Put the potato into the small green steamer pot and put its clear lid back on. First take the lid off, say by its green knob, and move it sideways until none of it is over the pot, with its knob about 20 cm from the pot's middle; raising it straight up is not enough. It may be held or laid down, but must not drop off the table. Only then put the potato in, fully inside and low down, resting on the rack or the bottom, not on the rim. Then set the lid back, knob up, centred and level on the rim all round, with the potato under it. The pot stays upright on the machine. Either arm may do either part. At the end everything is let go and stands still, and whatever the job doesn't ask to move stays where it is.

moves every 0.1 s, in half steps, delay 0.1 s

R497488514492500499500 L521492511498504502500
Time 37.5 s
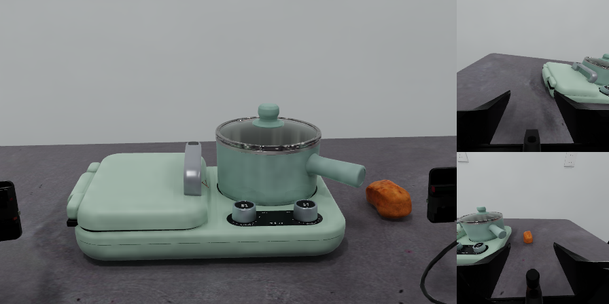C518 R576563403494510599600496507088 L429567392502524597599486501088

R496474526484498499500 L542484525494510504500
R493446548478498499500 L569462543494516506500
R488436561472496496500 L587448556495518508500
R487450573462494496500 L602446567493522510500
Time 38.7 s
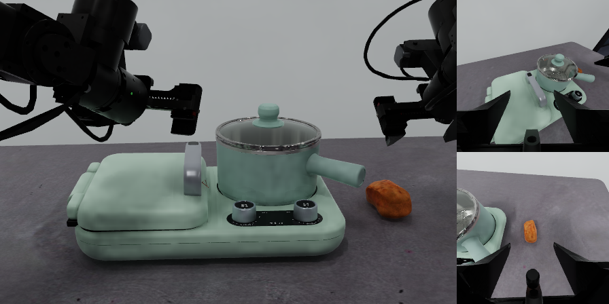C518 R571565440492578562599498515088 L484550425535550579592498461088

R489578551464494498500 L618488558481530515500
R489564539474496498500 L603494549483528513500
R492554532480496499500 L586502538483524513500
R493536522486496499500 L558506526487518509500
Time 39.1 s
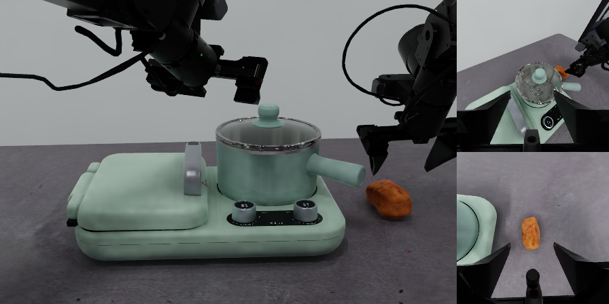C518 R570580449492590543598500518088 L505545437544560567584499446088

R493524514490498499500 L541510513491512507500
R495510508 L522510505494508506500
R496502504 L510510501496504504500
R496500504 L504508498
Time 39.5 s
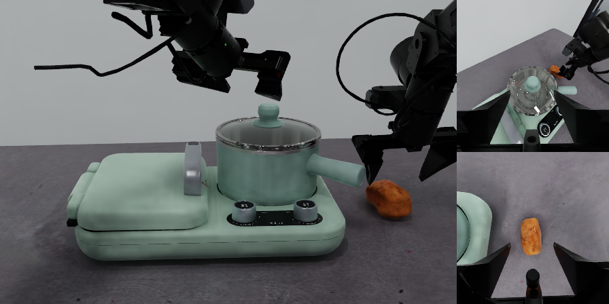C518 R570584451493592538598500519088 L512545440546564562581499441088

R496500504 L504508500
R498500504 L504508500
R498500504 L504508500
L504506500
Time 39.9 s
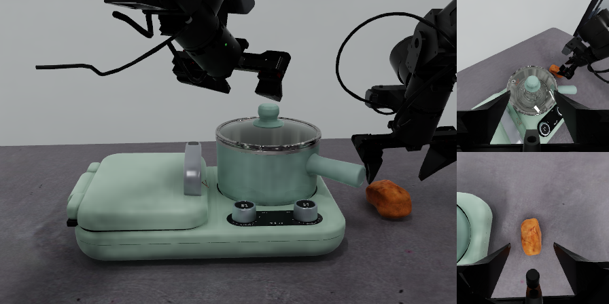C518 R569584451493592538598500519088 L512545440546565561581499441088

L504504498
hold
hold
hold
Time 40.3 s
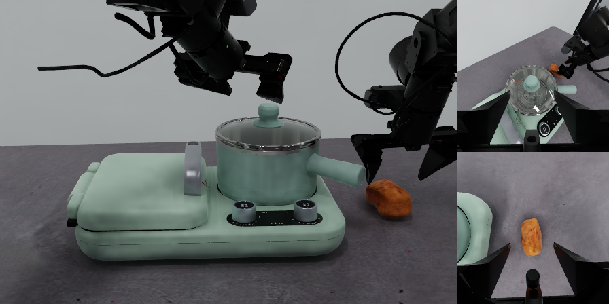C518 R569584451493592538598500519088 L512546440546565561580499440088

hold
R505500508500486500500
R511502515500474500500
R521502523500458500500
R528502530500448500500
R524502528500446500500
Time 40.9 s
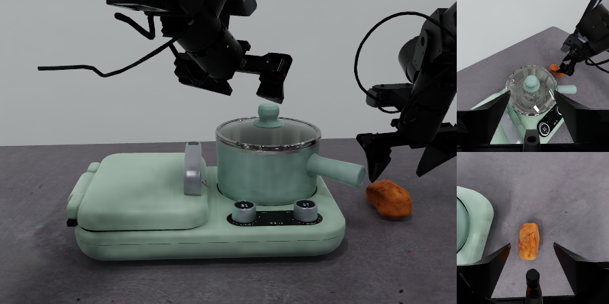C518 R571584455485592536593501537088 L512546440546565561580499440088

R521502521500448500500
R511502513500462500500
R506502506498474500500
R500500502498486502500
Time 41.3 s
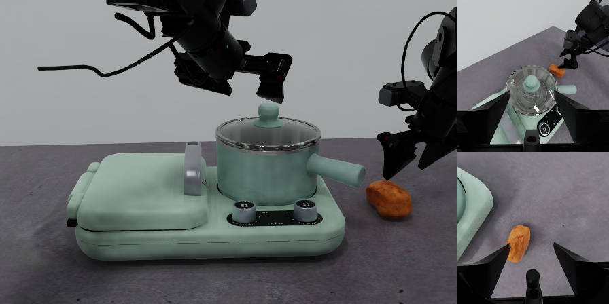C518 R576584460476592531580501560088 L512546440546565561580499440088

R500502498498494502500
R500502496
hold
hold
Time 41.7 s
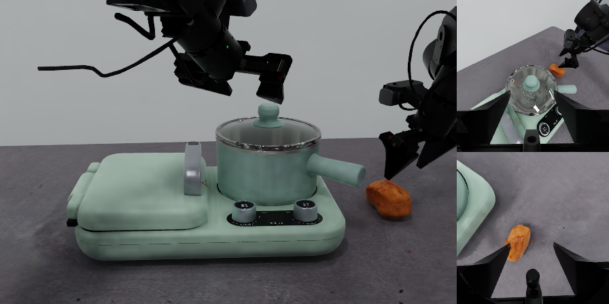C518 R576584461475592530578501563088 L512546440546565561580499440088

R493508489500512502491 L505506510502500500469
R485514481500526502491 L513512521502500500469
R473516476502542500495 L520518529500500500481
R470514476504552498500 L522516533
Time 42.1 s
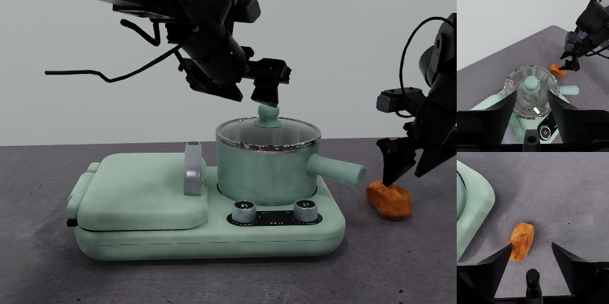C518 R574587457477592530583503556080 L514549442545565561580500440059

R475514482504550498500 L518516531
R483514489504546500500 L514516525
R494520502504530500500 L511510521
R497524510502514498500 L511506519
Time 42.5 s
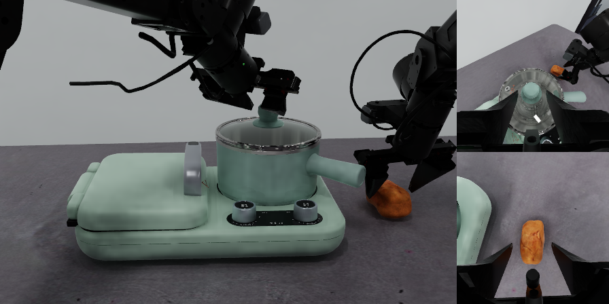C518 R568591453486592536595501532080 L518553447545566560580499440057

R501524514502506498500 L509504515
R501526512 L507506512
R501514510502502498460 L503502508502500498460
R502506506502502498460 L500496506502500498460
